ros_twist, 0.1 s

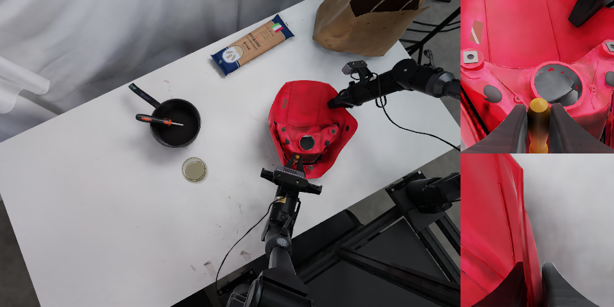R 356 -222 71, 25 46 -85, -8 -87 -49, 8. L 258 -12 114, 59 -71 -39, -73 -67 12, 14. Camera 233 214 896, 17 -9 -98, -49 -87 0

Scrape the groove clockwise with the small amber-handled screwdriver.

right_twist: {linear: {x: 0.000, y: 0.000, z: 0.000}, angular: {x: 0.00, y: 0.00, z: 0.00}}
right_gripper: {position: 0.000}
left_twist: {linear: {x: 0.014, y: 0.013, z: 0.004}, angular: {x: 0.03, y: 0.04, z: 0.05}}
left_gripper: {position: 0.000}
